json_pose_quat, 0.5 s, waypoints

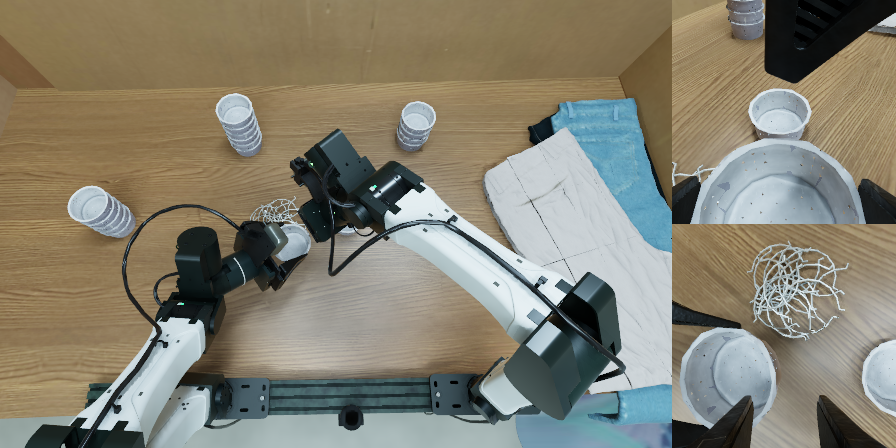R 310 60 174, 17 44 -88, 63 -74 -24, 31. L 277 109 129, 54 -74 -40, -81 -59 1, 76. Camera 75 32 801, 33 -2 -94, -2 -100 1
{"right": {"position": [0.310, 0.060, 0.174], "rotation": [0.185, -0.919, -0.311, -0.157], "gripper": 0.031}, "left": {"position": [0.277, 0.109, 0.129], "rotation": [0.252, 0.747, -0.376, 0.487], "gripper": 0.076}}

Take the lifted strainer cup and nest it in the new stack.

{"right": {"position": [0.306, 0.075, 0.152], "gripper": 0.032}, "left": {"position": [0.278, 0.109, 0.131], "rotation": [0.252, 0.746, -0.377, 0.489], "gripper": 0.060}}
